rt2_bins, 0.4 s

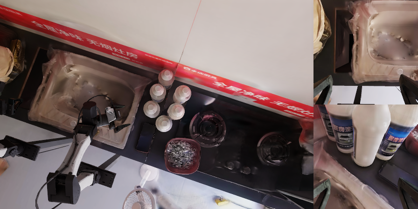R 366 -294 128, 48 -76 -44, -79 -59 15, 98. L 280 177 295, 45 2 -89, 2 -100 -1, 98. Camera 375 -464 1123, 10 3 -99, 32 -95 0

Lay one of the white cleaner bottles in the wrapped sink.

0 140 115 120 131 122 127 0 128 128 128 128 128 128 0
